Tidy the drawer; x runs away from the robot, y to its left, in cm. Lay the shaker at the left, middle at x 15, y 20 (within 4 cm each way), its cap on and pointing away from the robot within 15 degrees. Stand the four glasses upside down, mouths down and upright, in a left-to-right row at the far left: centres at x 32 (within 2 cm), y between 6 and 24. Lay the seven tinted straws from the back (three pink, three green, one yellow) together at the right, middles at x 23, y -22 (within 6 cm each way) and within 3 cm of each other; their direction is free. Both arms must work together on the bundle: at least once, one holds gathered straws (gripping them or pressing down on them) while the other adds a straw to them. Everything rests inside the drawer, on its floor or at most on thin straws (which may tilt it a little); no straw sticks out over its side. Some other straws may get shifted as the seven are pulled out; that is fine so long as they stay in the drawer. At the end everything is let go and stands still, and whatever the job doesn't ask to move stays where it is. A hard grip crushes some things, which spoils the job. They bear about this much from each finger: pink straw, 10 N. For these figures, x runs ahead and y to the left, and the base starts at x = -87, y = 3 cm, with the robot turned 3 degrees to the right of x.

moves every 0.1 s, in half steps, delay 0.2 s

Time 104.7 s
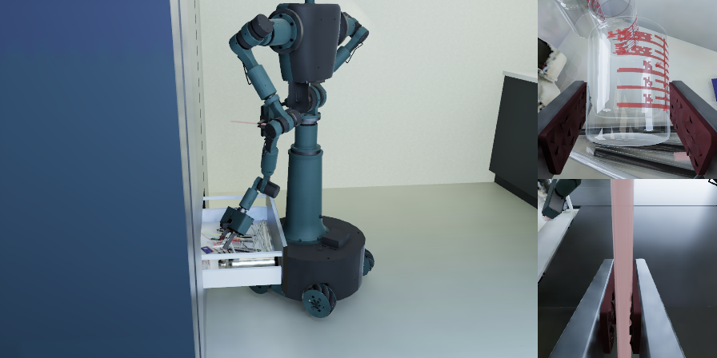C519 R486622797467501406501400499005e555585821 L452710664450574456451518585041e504592667 E500549

L493492500453554482500
L490492503447560477500
L488494504440562471500
L487496502439560465500
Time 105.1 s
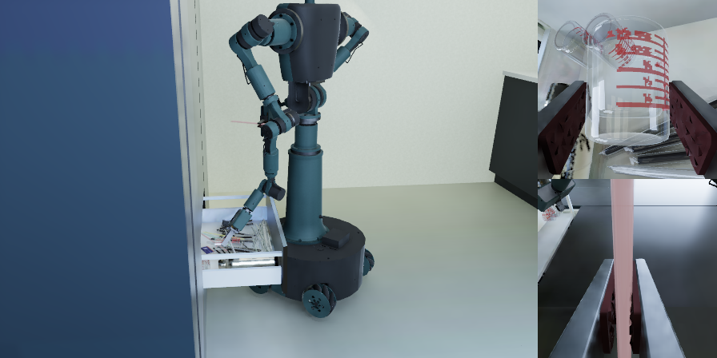C519 R486622797467501406501400499005e555585821 L452709663442566453495555584041e501594670 E500549

L484496502435560460500
L485498503437560456500
L482500503438560454500
L482502503441556451500
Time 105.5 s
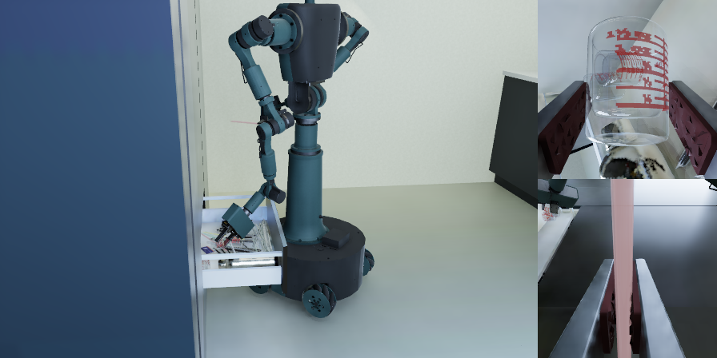C519 R486622797467501406501400499005e555585821 L449708663438561451548579537041e497595673 E500549

L482502503443554450500
L482504503449552448500
L481506501453550448500
L486506500460546450500
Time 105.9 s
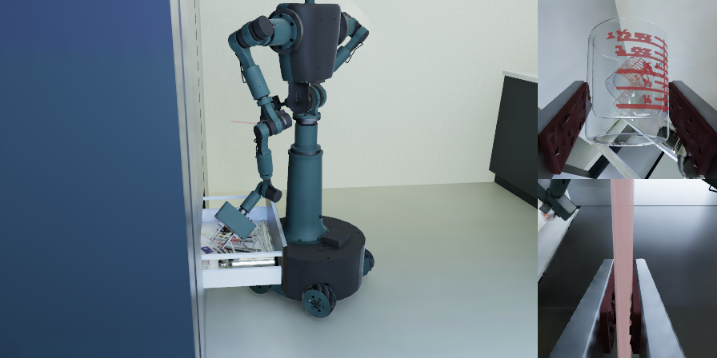C519 R486622797467501406501400499005e555585821 L445709665441564451580555476041e494596672 E500549

L486506500465542454500
L487506499472534461500
L487508499480528468500
L478524486488518479500
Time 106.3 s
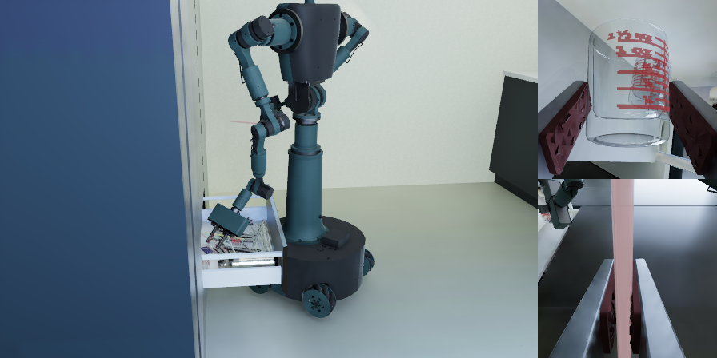C519 R486622797467501406501400499005e555585821 L441710665448570451578514439041e491596669 E500549

L469540473494510487500
L472532481498506494500
L477522489
L487514492
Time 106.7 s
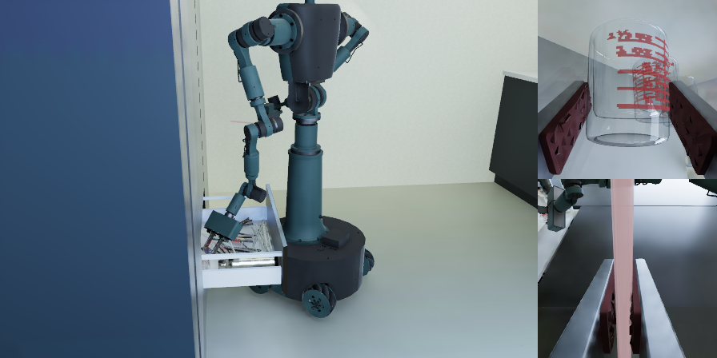C519 R486622797467501406501400499005e555585821 L436716660452572451572501430041e485596671 E500549

L492506496
L496502501
hold
hold
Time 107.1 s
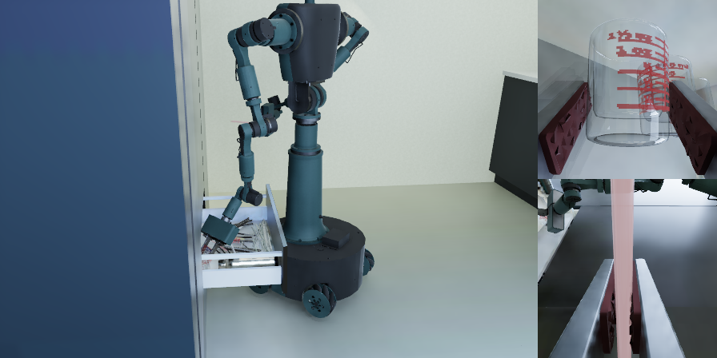C519 R486622797467501406501400499005e555585821 L434718659451572451572501430041e480597674 E500549

hold
L501500502500500500514
L501502502500500500510
hold
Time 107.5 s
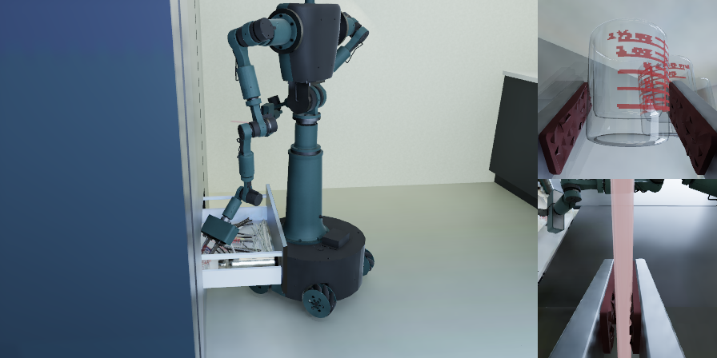C519 R486622797467501406501400499005e555585821 L434718659451572451572501430049e480597674 E500549

hold
hold
hold
hold
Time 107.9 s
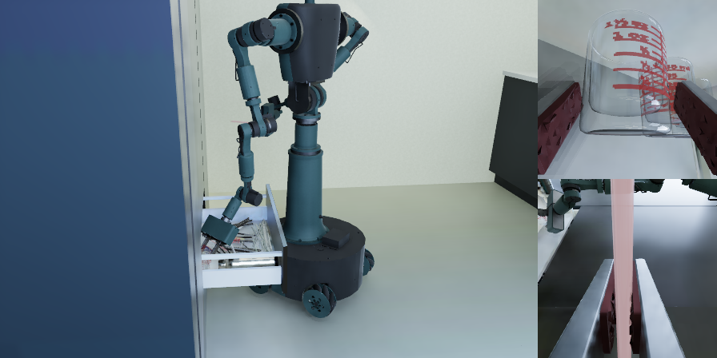C519 R486622796467501406501400499005e555585821 L434718659451572451572501430052e481597673 E500549

L505494504
L509486509
L518478514503498500500
L525470521505496504500
L531470530525488511500
L532474538543482519500
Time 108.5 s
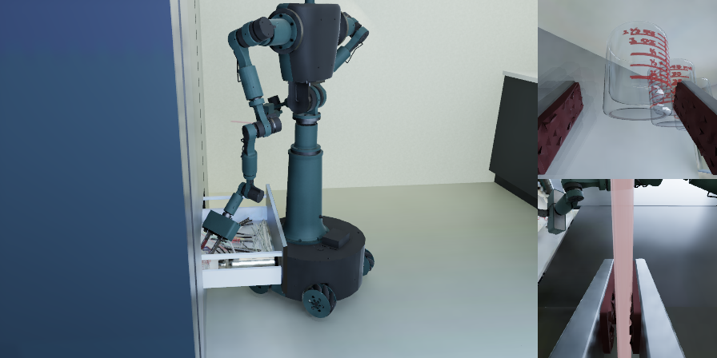C519 R486622797467501406501400499005e555585821 L436714664450573453572504431051e487595668 E500549

L528484544561470523500
L525496546577460522500
L519498555580450512500
L516500564581442504500
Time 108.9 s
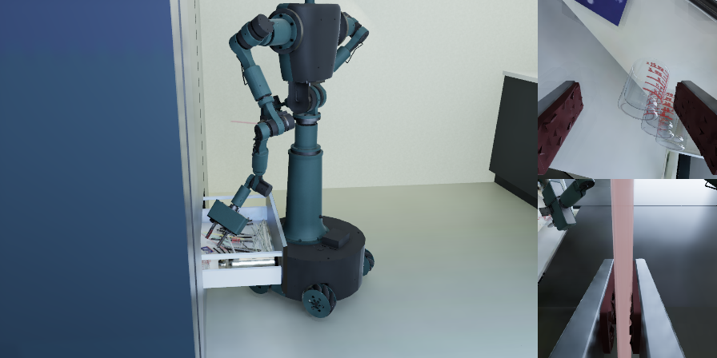C519 R486622797467501406501400499005e555585821 L442710675445580477581544462051e497591657 E500549

L514502571572432491500
L512500575564430479500
L508498580550424470500
L506498581535424460500
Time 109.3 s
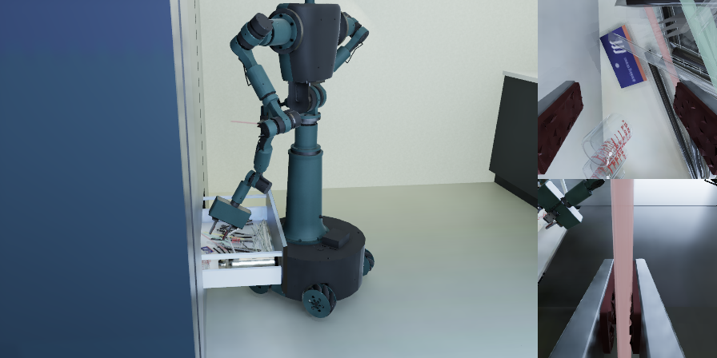C519 R486622796467501406501400499005e555585821 L444710690456590500585542532051e501589653 E500549

L500496583520424459500
L499494579508430455500
L496508564501446463500
L494522551495458472500
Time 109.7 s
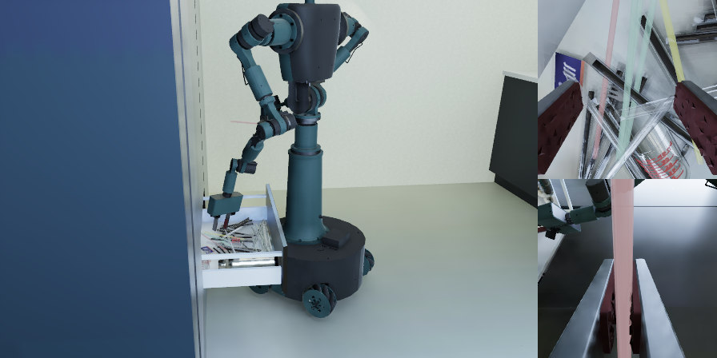C519 R486622796467501405501400499005e555585821 L446710705487599498559509580051e495593662 E500549

L495530531495476486500
L496538515499492496500
L498522504
L497504502
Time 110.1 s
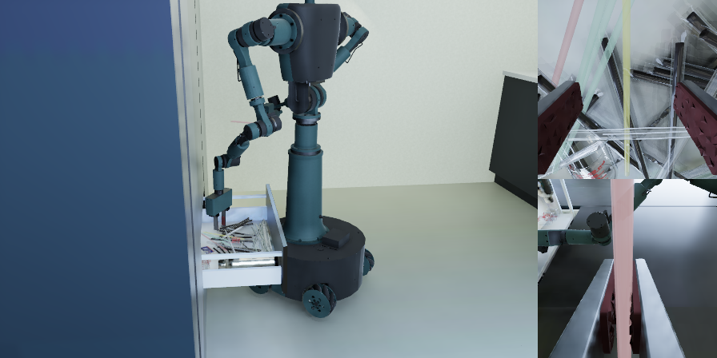C519 R486622796467501406501400499005e555585821 L445716712500600494544505590051e485596675 E500549

hold
hold
hold
hold
